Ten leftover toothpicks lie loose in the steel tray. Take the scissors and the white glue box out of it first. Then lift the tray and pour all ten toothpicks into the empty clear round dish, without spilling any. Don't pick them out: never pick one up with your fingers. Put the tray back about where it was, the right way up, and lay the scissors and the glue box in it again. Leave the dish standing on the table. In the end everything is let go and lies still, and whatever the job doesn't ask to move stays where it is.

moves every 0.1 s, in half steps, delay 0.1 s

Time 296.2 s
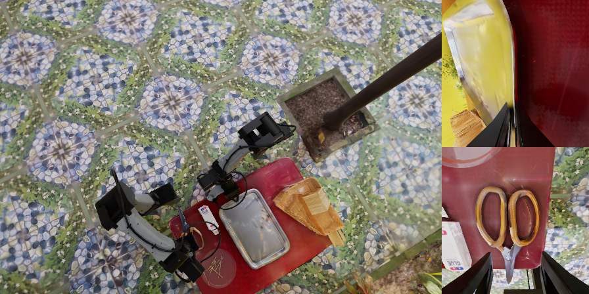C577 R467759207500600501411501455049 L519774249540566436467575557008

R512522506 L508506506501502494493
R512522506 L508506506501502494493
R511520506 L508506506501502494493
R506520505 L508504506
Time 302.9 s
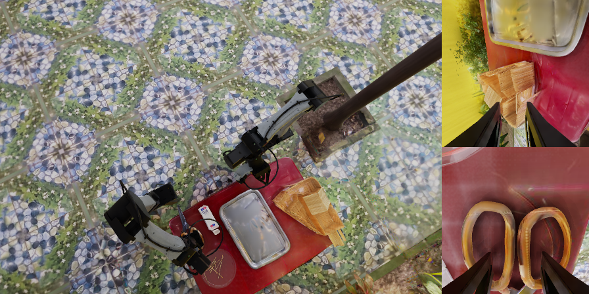C577 R470776208499600502411500455049 L545741268541564435469577556027

hold
hold
hold
hold
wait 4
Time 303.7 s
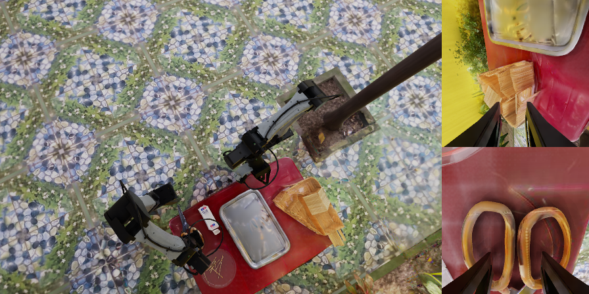C577 R470776208499600502411500455049 L546741268541565435469576557027

R500500500500500500494
R500500500500500500494
R500500500500500500489
R500500500500500500489
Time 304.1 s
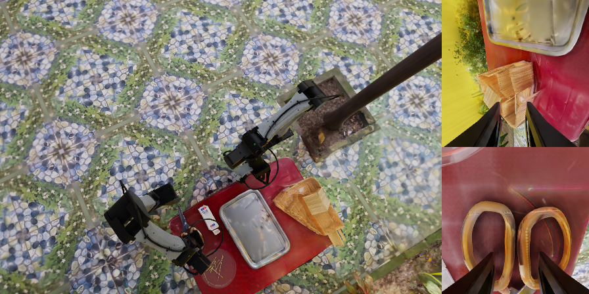C577 R470776208499600502411500455043 L546741268540565436469576557027

R500500500500500500489
R500500500500500500489
R500500500500500500489
R500500500500500500489
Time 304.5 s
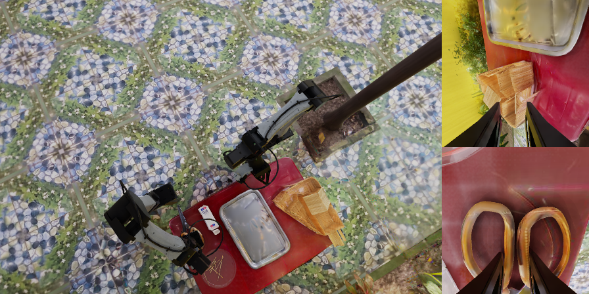C577 R470776208499600502411500455027 L546741268540565436469576557027

R500500500500500500489
R500500500500500500494
R500500500500500500494
R500500500500500500494
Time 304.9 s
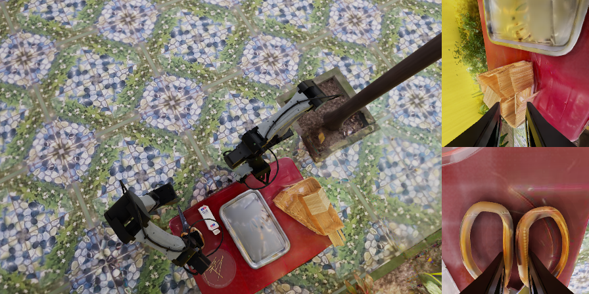C577 R470776208499600502411500455026 L546741268540565436469576557027

R500500500500500500504
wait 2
R500494500
R500488500
R507468499
R512450499
R537428494498498499500
R562416494
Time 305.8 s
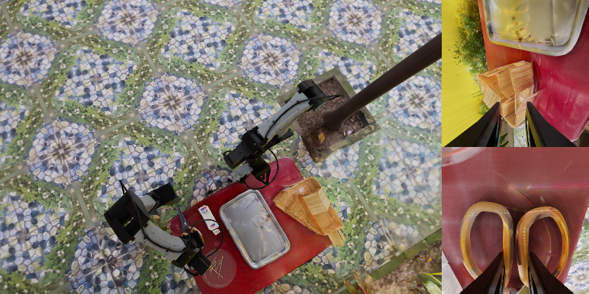C577 R470774208498600503411500455026 L546741268540565436469576557027

R579424496
R580444501499498502500
R567464506503500506500
R570470505503500506500
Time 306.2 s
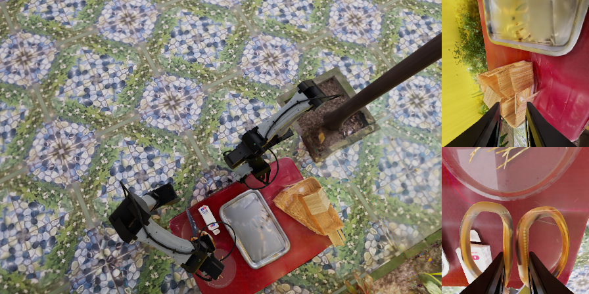C577 R483763206501600500412501452026 L546741268540565436469576557027

R574470500
R577470500
R579474500
R580476501499500502500
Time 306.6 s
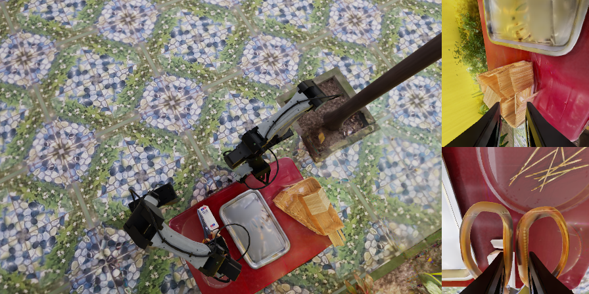C577 R495761205500600501413501451026 L546741268540565436469576557027

R578478502
R580480503
R579482500
R576484501501500503500
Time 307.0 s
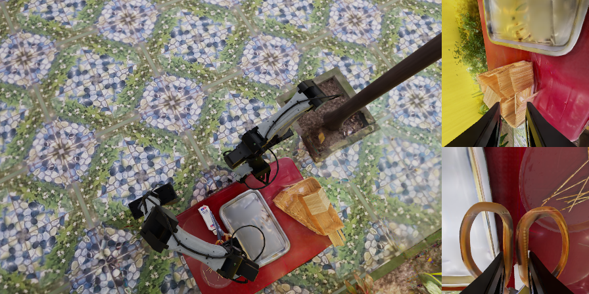C577 R510759204501600501413501451026 L546741268540565436469576557027

R576488501
R577488504
R573490507
R572498508500498504500
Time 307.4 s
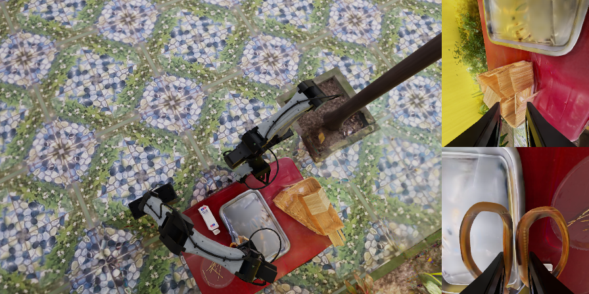C577 R525759201501600500413501450026 L546741268540565436469576557027

R569506511502498505500
R558510510502498505500
R541528512503500508500
R521538516504500509500
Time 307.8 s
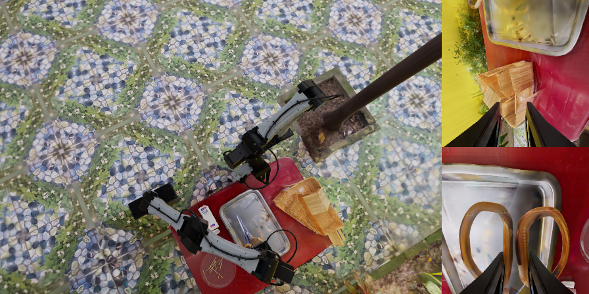C577 R538761200503600500414502449026 L546741268540565436469576557027

R508534515503500508500
R499532515501500507500
R502524514
R505524512
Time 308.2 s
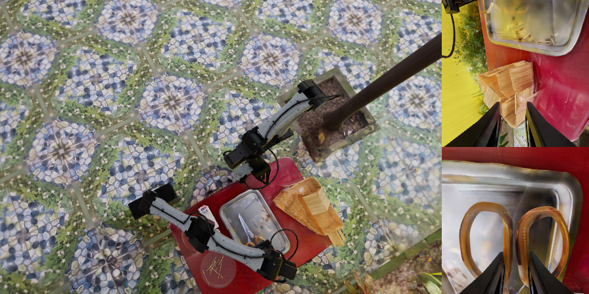C577 R540770201497600502414499449026 L546741268540565436469576557027

R515506506497500494500
R520492501495500488500
R521484502493500487500
R517486502494500490500
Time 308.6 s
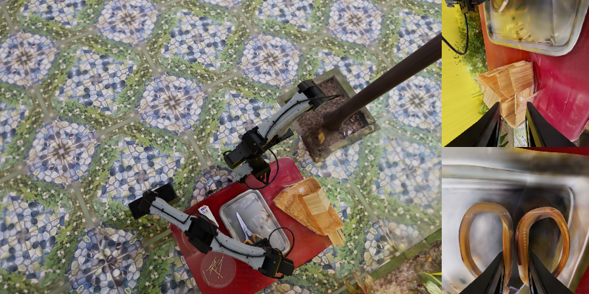C577 R539777202495600503414497449026 L546741268540565436469576557027

R517492502496500491500
R516492504497500494500
R516496504497500494500
R516500504497500494500
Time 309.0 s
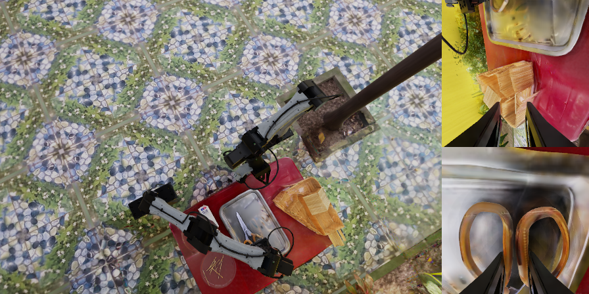C577 R539777202495600503414498449026 L546741268540565436469576557027

R516500504497500494524
R516500504497500494524
R514496503497500494516
R513492505497500494500
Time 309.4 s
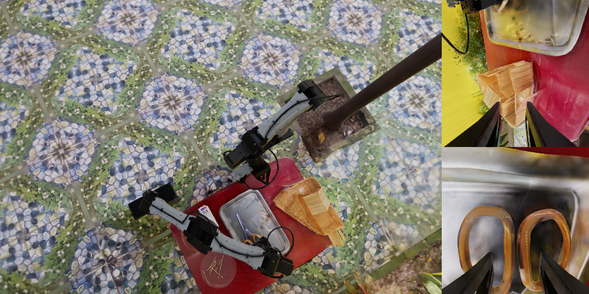C577 R539778201496600502414498449048 L546741268540565436469576557027

R509490505
R508490506
R508488506
R508488506
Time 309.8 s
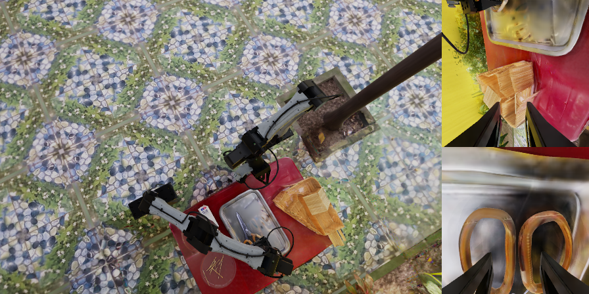C577 R539778201497600502414499449049 L546741268540565436469576557027

R508488506
R508488506
R509488505
R508488506
R508488506
R508488506
R508488506
R508488506
R508488506
R509490505
R507490504
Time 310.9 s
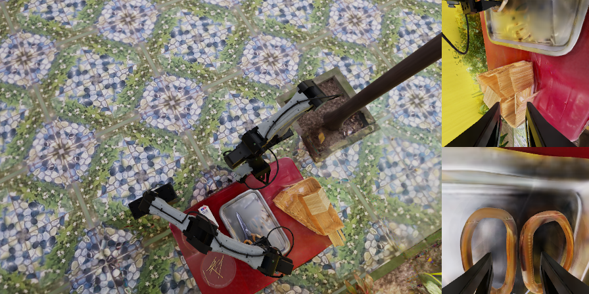C577 R540778202498600502414499449049 L546741268540565436469576557027

R504490502
R499488497
R499490497
R499490497
R499490497
R497490496
R499490497
R499490497
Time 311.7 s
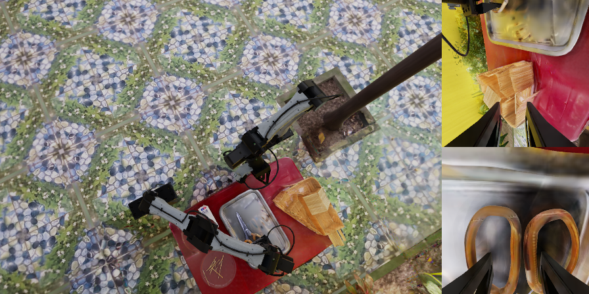C577 R541778203498600501414499449049 L546741268540565436469576557027

R499488497
R499488497
R499488497
R499490497
R499482497
R499476497
R494458499
R490440502
R471422512
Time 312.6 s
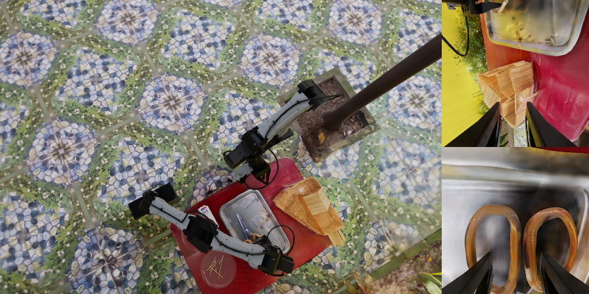C577 R540777203498600502414499449049 L546741268540565436469576557027

R455404522
R436410532
R437428535
R440452532
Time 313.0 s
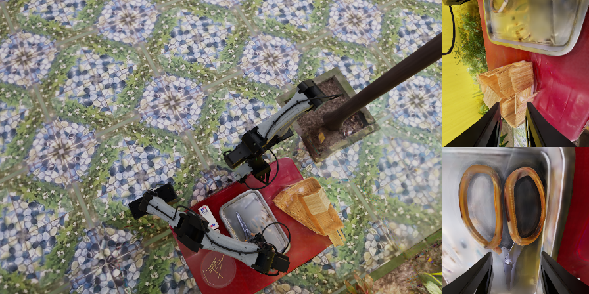C577 R533767206497600502414498449049 L546741268540565436469576557027

R443470531
R442476533498502495500
R440476532498504495500
R440474532497504494500
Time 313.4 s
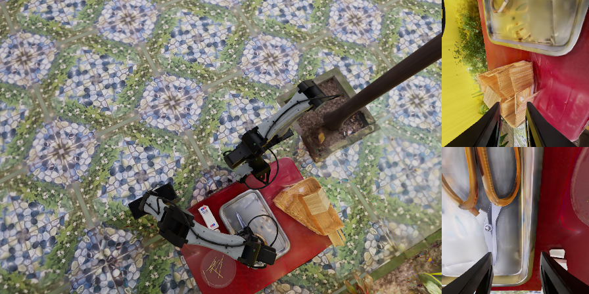C577 R519762214496600502414498449049 L546741268540565436469576557027

R439476534497504494500
R439480536497502494500
R437488535498502495500
R435492534498502495500
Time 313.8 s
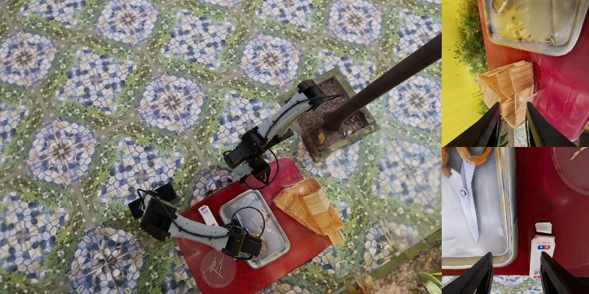C577 R507759221497600502414498450049 L546741268540565436469576557027

R438496533
R445502532
R457508527
R465512520
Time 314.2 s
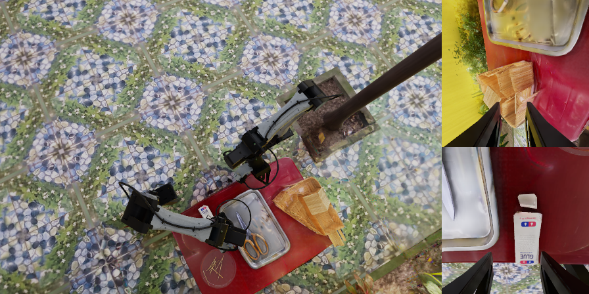C577 R495759227497600502413499450049 L546741268540565436469576557027

R474512516
R486506509
R493506505
R494508503
